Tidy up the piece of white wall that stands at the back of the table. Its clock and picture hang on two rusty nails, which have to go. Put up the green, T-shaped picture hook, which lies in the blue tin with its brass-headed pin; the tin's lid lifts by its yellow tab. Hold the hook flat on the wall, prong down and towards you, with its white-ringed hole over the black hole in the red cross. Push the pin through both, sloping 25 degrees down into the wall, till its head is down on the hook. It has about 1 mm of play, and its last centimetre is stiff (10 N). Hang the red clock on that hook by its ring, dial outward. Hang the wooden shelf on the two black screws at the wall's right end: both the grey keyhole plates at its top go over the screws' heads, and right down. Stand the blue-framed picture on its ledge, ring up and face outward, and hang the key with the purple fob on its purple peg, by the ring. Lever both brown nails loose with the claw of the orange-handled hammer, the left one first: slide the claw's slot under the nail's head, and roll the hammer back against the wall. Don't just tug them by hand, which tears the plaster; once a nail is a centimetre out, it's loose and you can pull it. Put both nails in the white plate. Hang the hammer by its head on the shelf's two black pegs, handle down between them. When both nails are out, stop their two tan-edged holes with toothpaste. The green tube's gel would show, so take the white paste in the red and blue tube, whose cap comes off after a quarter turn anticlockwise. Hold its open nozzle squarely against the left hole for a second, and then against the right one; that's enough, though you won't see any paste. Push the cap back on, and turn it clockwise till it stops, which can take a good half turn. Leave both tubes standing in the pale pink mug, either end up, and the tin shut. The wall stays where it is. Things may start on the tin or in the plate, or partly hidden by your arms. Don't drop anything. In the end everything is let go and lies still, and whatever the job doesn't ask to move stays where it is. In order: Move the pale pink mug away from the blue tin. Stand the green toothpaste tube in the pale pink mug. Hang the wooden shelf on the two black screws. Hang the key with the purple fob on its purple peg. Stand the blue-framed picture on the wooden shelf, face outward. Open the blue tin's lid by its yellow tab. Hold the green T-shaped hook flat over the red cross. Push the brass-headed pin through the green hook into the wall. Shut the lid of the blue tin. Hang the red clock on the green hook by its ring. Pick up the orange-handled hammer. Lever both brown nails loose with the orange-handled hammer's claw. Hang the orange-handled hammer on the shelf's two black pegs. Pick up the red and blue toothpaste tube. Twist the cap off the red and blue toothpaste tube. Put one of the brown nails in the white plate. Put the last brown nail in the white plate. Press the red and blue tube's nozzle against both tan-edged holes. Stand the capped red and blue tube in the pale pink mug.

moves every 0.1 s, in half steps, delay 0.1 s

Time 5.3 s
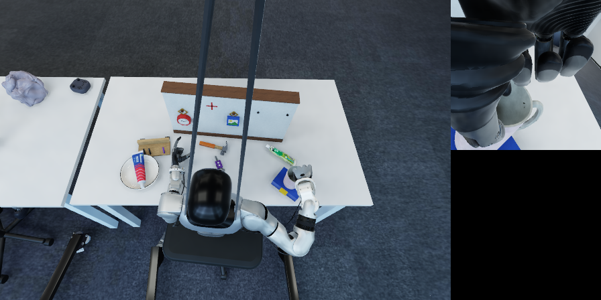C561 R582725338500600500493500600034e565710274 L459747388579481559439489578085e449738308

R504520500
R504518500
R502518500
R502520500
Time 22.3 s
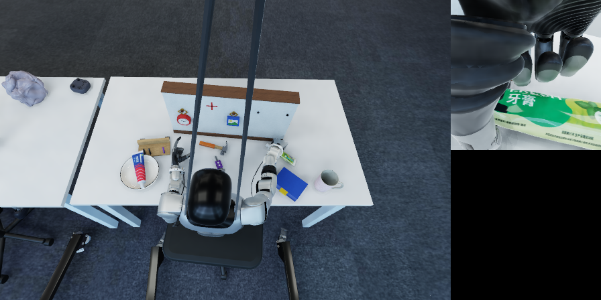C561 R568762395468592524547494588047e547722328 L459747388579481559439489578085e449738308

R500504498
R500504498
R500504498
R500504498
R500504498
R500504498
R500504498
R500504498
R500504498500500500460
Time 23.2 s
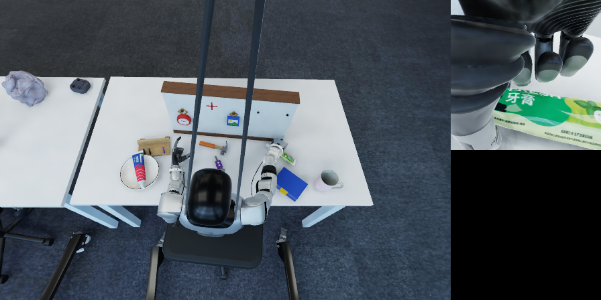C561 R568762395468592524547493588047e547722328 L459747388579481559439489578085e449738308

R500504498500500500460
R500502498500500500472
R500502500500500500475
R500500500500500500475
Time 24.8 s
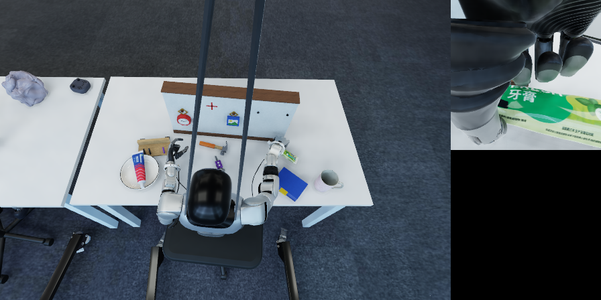C561 R568752393467591525548493587028e550722325 L454741390581499558443485580037e444737306

R525418486522512504490 L471480508488498527500
R529418480527514506490 L469482508488498529500
R532418475529516506490 L469480510488498529500
R532416475533516508490 L467480511488500529500
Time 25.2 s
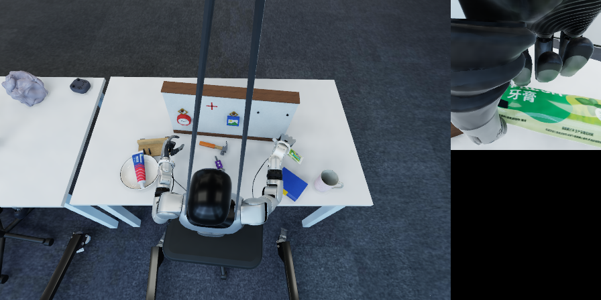C561 R572740389467587538555485582028e553723320 L450738391581516557446482582037e438735307

R536414473533518510490 L465482511488500531500
R536424473531516508490 L465484509490498529500
R536424471533516508490 L465484511488498529500
R540426467533518510490 L463486511488498531500
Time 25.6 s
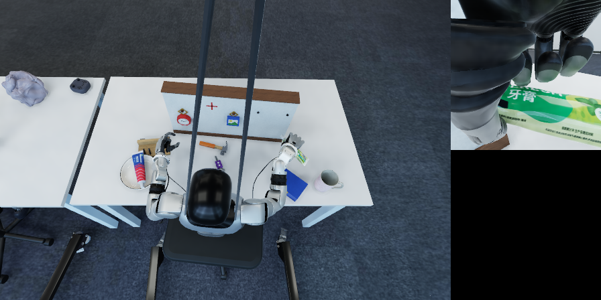C561 R576728385467577554562475574028e556724316 L445736392577533554450480584037e433731310

R536434471529516508490 L467488511490498529500
R538434469531518508490 L465492509488498529500
R539432465533520508490 L461492511486498533500
R536444469529518506490 L465492511490498529500
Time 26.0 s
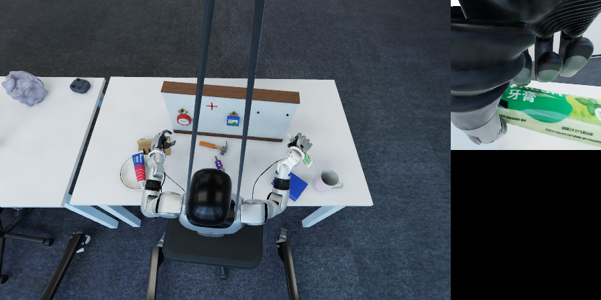C561 R582718380469565569571467562028e557725314 L440735394571551549455477587037e429728312

R537442465531518508490 L461498511488498531500
R543440461533520510490 L457500511487498535500
R534452469527516506490 L461498511490496527500
R536456467529516506490 L461504511490496529500
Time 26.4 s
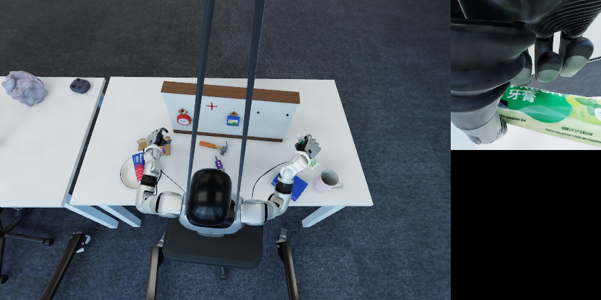C561 R587709374473551582578462549028e557725312 L436735395561566544461477589037e425723316

R539454463533518508490 L457506511488496533500
R547448454539524511490 L447506514485498543500
R549448452541526511490 L447512514483498543500
R548456450541524511490 L445516514483498543500
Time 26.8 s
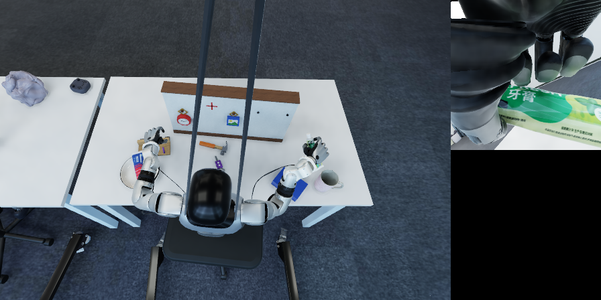C561 R593702368481532593586459532028e556726311 L430737397546581537466477591037e423719319

R548460450541524511490 L445520514483498543500
R548466450541524511490 L445524514483498545500
R547470452541524511490 L443528514483498545500
R545476452541524511490 L443532512483498545500
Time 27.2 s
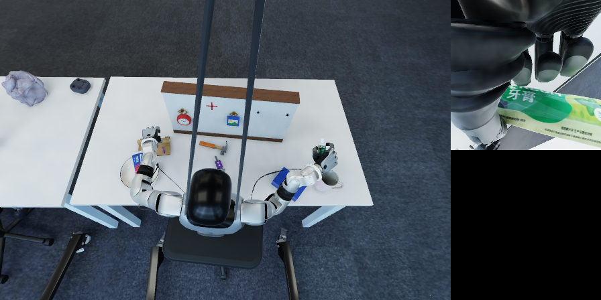C561 R601697360493508599592461510028e554728312 L423743400525593527473480594037e423715323

R545478452541522509490 L441534513485498545500
R545486452539522509490 L441540513485498545500
R543488455539522507490 L443546512483498545500
R543498457539522509490 L456530507490496531500
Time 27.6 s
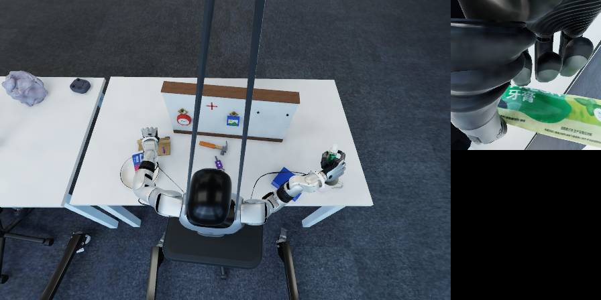C561 R609695352508484598594469487028e551729314 L416751402502598517480483596037e425714328

R543502459539522509490 L470510502495496516500
R541508461537520509490 L482494501500496506500
R533510465533516508490 L488490505
R526508474524512504490 L488486507
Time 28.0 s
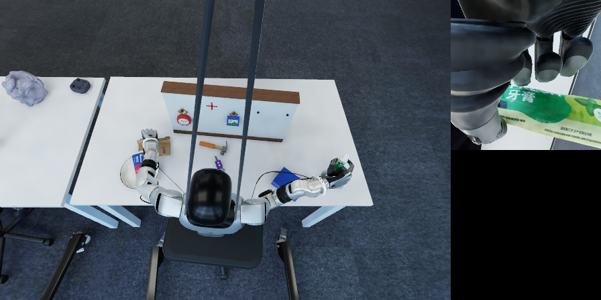C561 R616698345523464590593481469028e548729317 L413754401495599514480486597037e427714330

R521506480520510502490 L488486507
R515504489516508501490 L488486505
R512506493514504501490 L488486505
R508502495510502499490 L490486505
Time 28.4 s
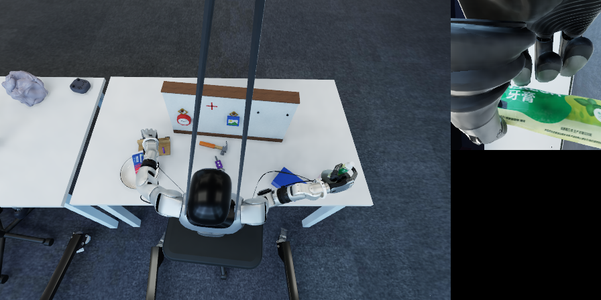C561 R619700341531456584591488461028e547730318 L413753401495599514480486597037e427714330

R508502495510502497490 L490486505
R506500498510502497490 L490486505
R506500500510502497490 L488486505
R504496502508502497490 L488486505
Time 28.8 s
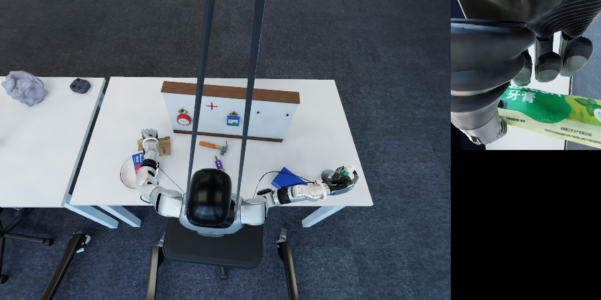C561 R621702339534452581590491457028e546730318 L413753402495599514480486597037e427714330

R500494504 L488488505
R498492506 L490488505
R497490508 L490488505
R497490508502496496490 L492488505
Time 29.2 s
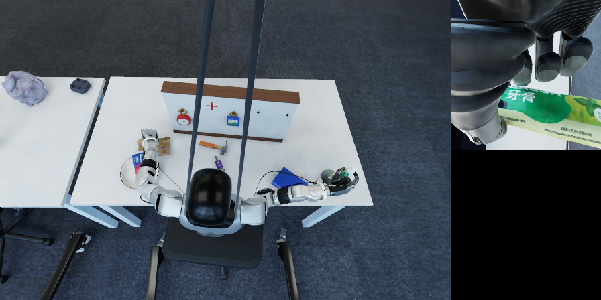C561 R622703338535451580589492456028e546730318 L413753402495599514480486597037e427714330

R497490508 L492488505
R497490508 L492488505
R497490510 L492488505
R497490510 L492488505
R497490510 L492492503
R497490510500496496490 L494494502
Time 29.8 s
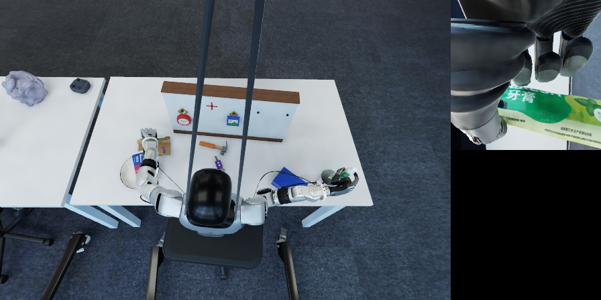C561 R622703338535451579589493456028e546730318 L413752402495599515479484597037e427714330

R497488508500496496490 L496498500
R497490508 L496498500
R496490506
R498490506
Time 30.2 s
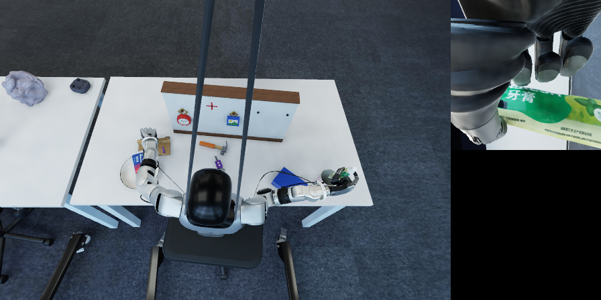C561 R622703338535451580590493456028e546730318 L412752402494599515479484597037e427714331

R498490506
R498490506
R496490506
R496490506
R498492504
R498492502
R498494502
R498494502
R498494502
R498494502
R498494502
R498522504
R498550504
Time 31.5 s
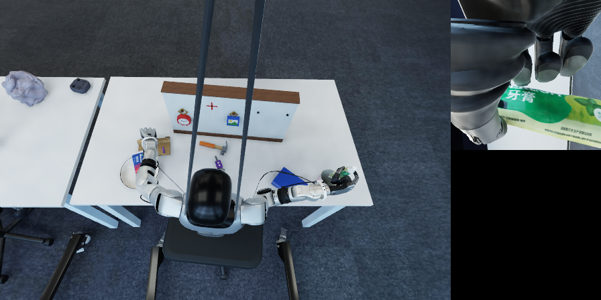C561 R621702339534450580590492457028e545730318 L412752402494599515479484596037e427714330

R500574504
R502580500
R500576498
R500570498
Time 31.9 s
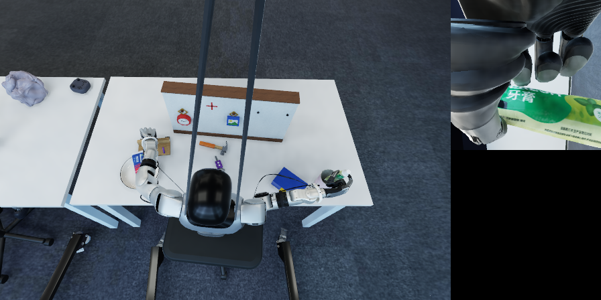C561 R621716340533451581590491458028e543733315 L412752402494599515479484596037e427714330

R500552498
R500544498
R500538496
R500536496
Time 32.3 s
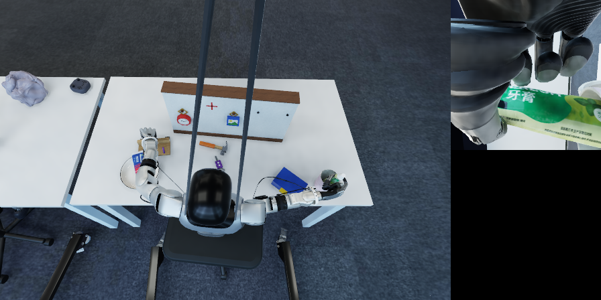C561 R621724340532450580590491458028e542734312 L412752402494599515479484596037e427714330

R500530496
R500520496
R502516494
R503514492
